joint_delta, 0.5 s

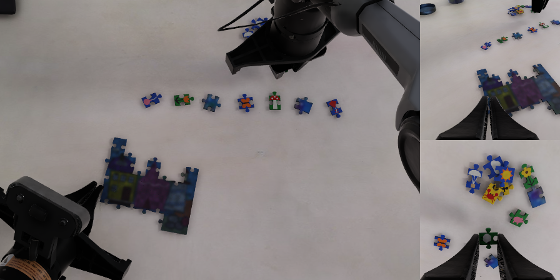R joints 22 124 -87 0 60 -3, 379 -150 35, -2 -2 -100, 41 -91 0, 18. L joints -71 106 -12 -43 -61 2, 208 79 42, 74 -40 -54, -48 -88 -1, 2. Camera 19 -10 831, 31 -6 -95, -1 -100 6

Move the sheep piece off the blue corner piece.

R504508509498476468495 L500500500500500500499
